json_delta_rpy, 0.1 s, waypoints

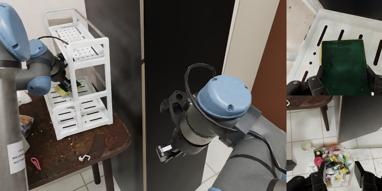R 345 -57 190, 34 25 -91, 60 -80 0, 48. L 752 476 70, 52 -1 -86, -46 -84 -27, 62. Camera -101 -70 698, 79 17 -58, 21 -98 0

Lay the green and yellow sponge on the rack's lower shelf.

{"right": {"rotation": {"roll": 0.4, "pitch": -0.5, "yaw": 0.1}, "grip": 0.54}, "left": {"position": {"x": 8.5, "y": -6.0, "z": -14.3}, "rotation": {"roll": -5.5, "pitch": 0.3, "yaw": 5.8}, "grip": 0.25}}
